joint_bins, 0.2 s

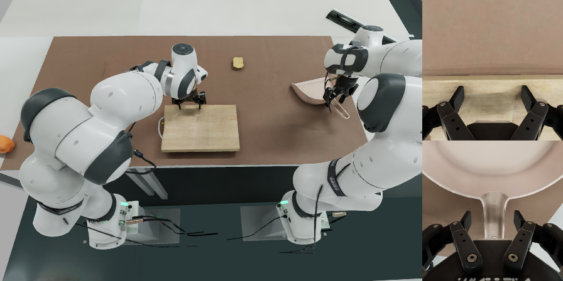R joints -17 0 -4 -131 -8 121 -30, 423 -593 67, -22 -5 -98, 25 -97 -1, 70. L joints 70 -21 -111 -126 -26 132 -20, 425 65 35, 0 -1 -100, -1 -100 1, 87. Camera -168 -1 920, 43 -3 -90, -2 -100 2

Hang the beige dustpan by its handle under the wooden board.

128 128 128 128 128 128 128 204 128 128 128 128 128 128 128 255
